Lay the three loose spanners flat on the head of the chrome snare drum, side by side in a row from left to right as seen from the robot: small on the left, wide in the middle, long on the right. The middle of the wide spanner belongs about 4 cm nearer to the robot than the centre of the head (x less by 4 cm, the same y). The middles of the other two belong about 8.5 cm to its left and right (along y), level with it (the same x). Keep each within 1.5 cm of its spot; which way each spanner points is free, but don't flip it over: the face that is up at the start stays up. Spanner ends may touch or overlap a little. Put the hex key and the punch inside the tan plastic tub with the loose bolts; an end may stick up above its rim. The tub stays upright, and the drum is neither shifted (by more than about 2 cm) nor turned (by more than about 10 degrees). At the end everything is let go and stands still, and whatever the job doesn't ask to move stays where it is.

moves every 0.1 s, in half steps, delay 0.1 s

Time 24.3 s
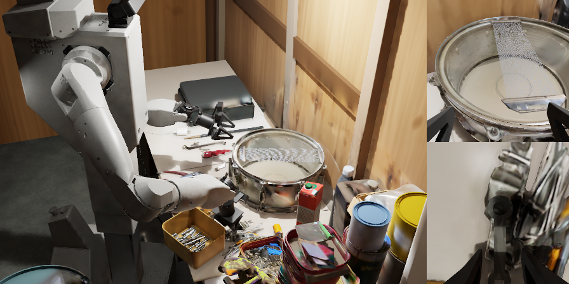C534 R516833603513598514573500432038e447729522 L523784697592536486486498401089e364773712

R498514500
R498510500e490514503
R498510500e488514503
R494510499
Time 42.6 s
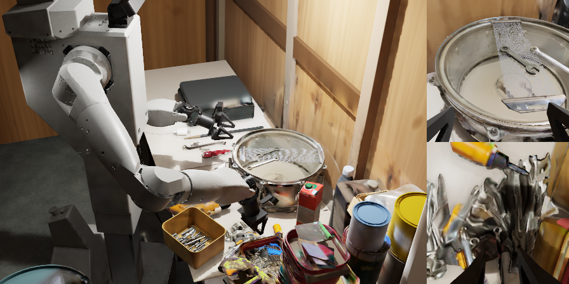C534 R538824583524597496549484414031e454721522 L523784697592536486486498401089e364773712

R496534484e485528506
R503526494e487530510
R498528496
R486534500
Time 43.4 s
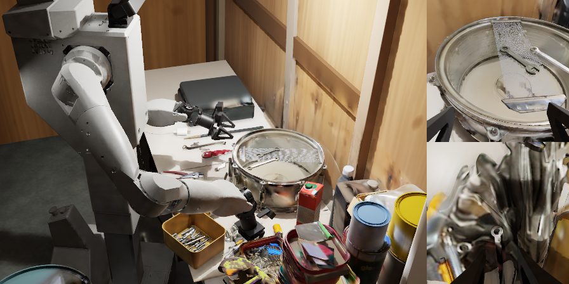C534 R539833580525597495548483414031e452726523 L523784697592536486486498401089e364773712

R498504500e492514503
R492506501
R494504501
R496502500
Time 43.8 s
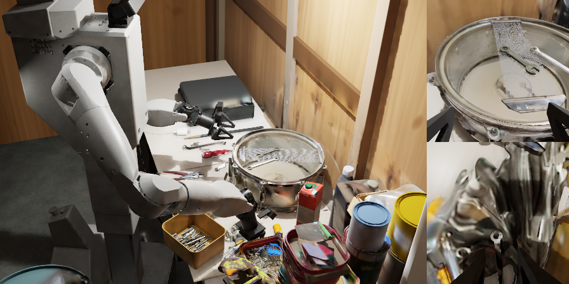C534 R539833580525597495548483414031e451728524 L523784697592536486486498401089e364773712

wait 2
R498506500
R500510498
R502516498
R502518498
R502518500
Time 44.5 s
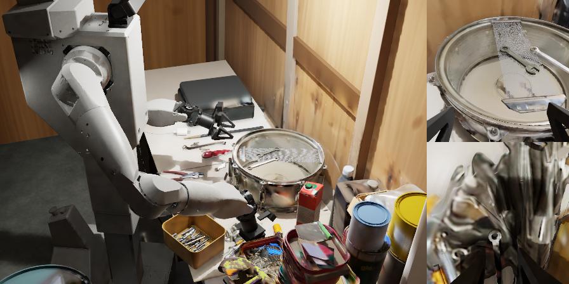C534 R539836579525597495548483414031e451728524 L523784697592536486486498401089e364773712

R500516500
R502512500
R502508500
R500504502e495512505
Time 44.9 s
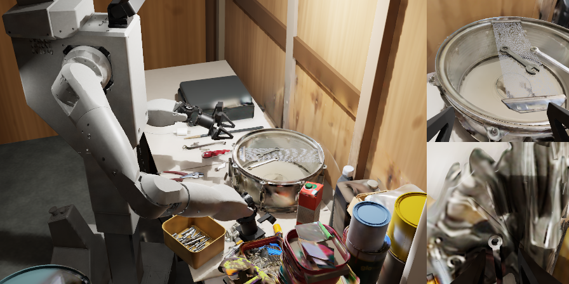C534 R539838579525597495548483414031e451729525 L523784697592536486486498401089e364773712

Re494510503
R496504500
R496504500
hold
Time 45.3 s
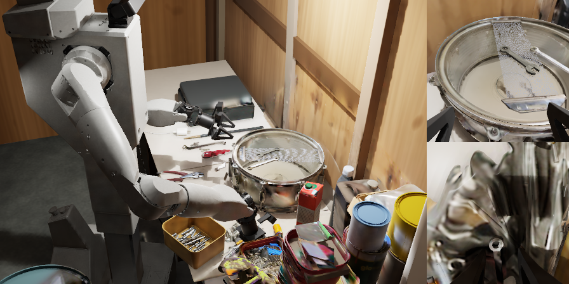C534 R539838579525597495548483414031e451730526 L523784697592536486486498401089e364773712

hold
hold
R500500500498498500469
R500500500498498500469
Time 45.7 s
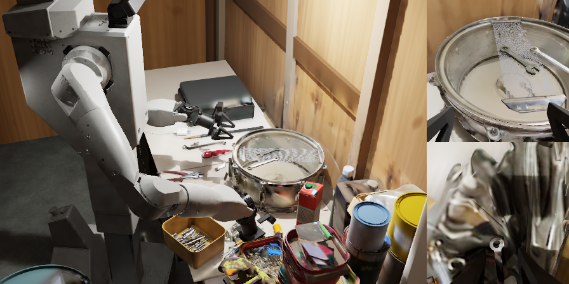C534 R539838579525597495548483414025e451730526 L523784697592536486486498401089e364773712

R502500500500500500482
R500500502500500500488
R500500502500500500488
R502500502500500500488
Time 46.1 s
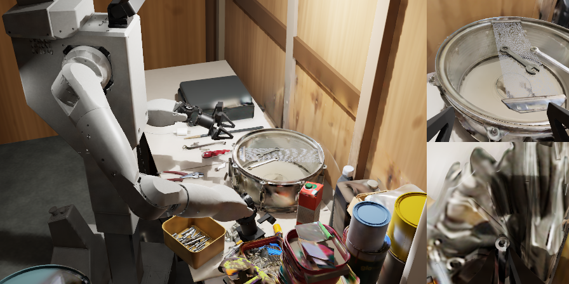C534 R539838579525597495549483414013e451730526 L523784697592536486486498401089e364773712

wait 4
R500492500
R502482502
R504476500
R504474504
R508480499
R505490495
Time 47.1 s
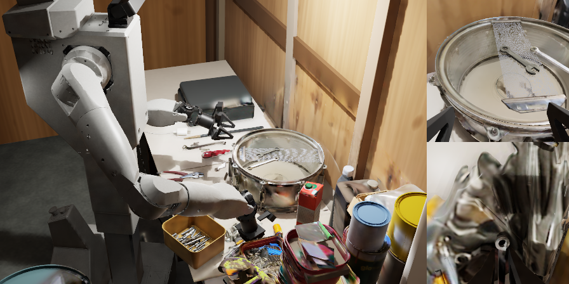C534 R539836580524597495549483415013e451730525 L523784697592536486486498401089e364773712

R502496496
R500498496
R502498496
hold
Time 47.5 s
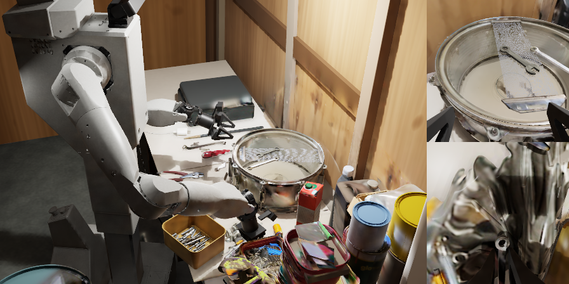C534 R540835580524597495549483414013e451729525 L523784697592536486486498401089e364773712

hold
hold
R500486502
R498476504
R502452516
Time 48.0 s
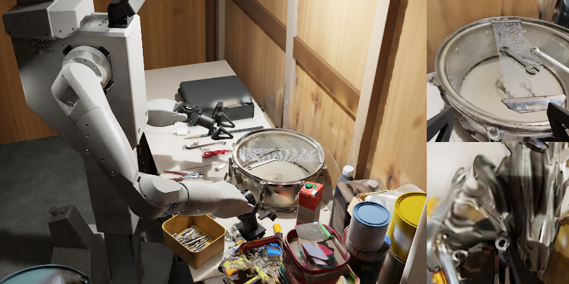C534 R539834580524597494549483414013e451729525 L523784697592536486486498401089e364773712

R507434525
R515414557504500498490
R521404578506500497490
R526408600506500499490e553468522
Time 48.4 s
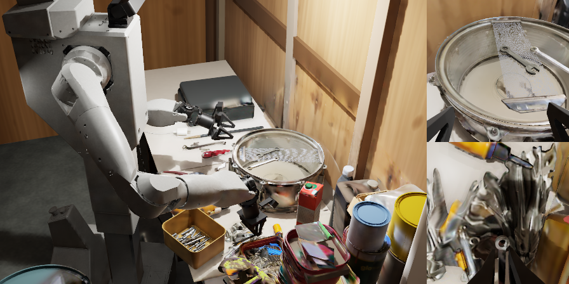C534 R541820585524597494547483414013e452726524 L523784697592536486486498401089e364773712

R531414615506500499490e573460536
R543416624506500497490
R549414631507498495490
R543428630505498495490
